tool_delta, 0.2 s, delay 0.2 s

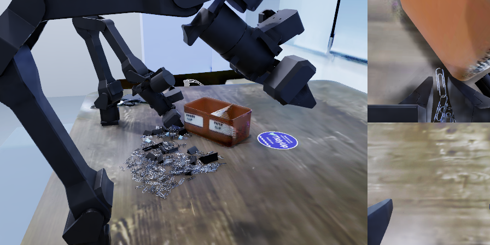R 181 144 455, 77 62 15, 19 1 -98, 86. L -13 418 953, 64 75 16, 23 1 -97, 14. Camera 435, 0 40 92, 100 0 0

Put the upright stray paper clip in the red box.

R500500500500500500500 L497500503500500501500
